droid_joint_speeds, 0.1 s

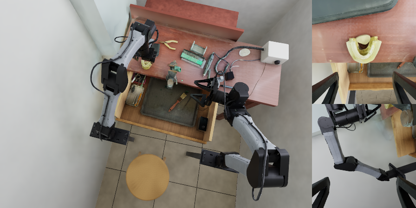R joints 15 82 38 27 -66 91, 286 -74 226, 13 98 -12, -30 -7 -95, 98. L joints -11 136 127 -83 1 -11, 444 217 93, -4 -2 -100, -1 -100 2, 83. Camera -6 45 962, 24 6 -97, 23 -97 0

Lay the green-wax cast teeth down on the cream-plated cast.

done
